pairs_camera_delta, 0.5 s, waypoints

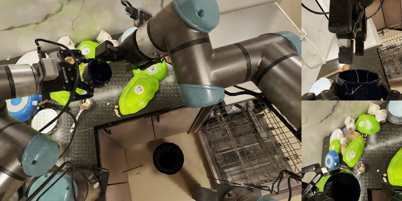R -112 -104 510, -62 14 77, 78 11 61, 87. L -161 -84 525, 70 -20 69, 26 96 1, 76. Camera 771, -6 -41 -91

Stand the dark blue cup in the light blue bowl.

R: position x=-8 y=+8 z=+13 rotation rx=+4.4 ry=-0.6 rz=-2.3 grip=-1 | L: position x=+0 y=+1 z=+1 rotation rx=-10.0 ry=+2.7 rz=-9.9 grip=-40
